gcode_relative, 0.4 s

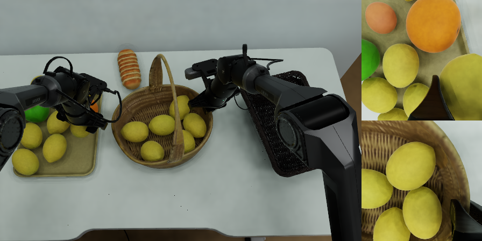R 451 -98 69, 9 13 -99, 38 -92 -9, 8. L 398 241 82, 13 12 -98, -36 -92 -16, 55. Camera -1 6 849, 47 -3 -88, -2 -100 2

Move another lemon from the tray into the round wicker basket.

T1 G91 G1 X0.0 Y0.0 Z0.0 A0.0 B0.0 C0.0 S2.0
T2 G91 G1 X29.9 Y-85.1 Z21.1 A6.4 B-14.3 C-12.6 S39.8
